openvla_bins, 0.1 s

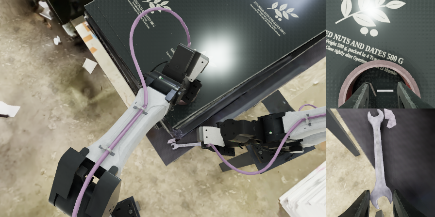R 141 116 795, -62 25 74, -1 -95 31, 23. L 72 -77 725, 32 -15 94, 81 56 -19, 30. Camera 814, 0 -31 -95

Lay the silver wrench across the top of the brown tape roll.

127 128 124 129 126 125 51 122 128 125 126 128 125 83
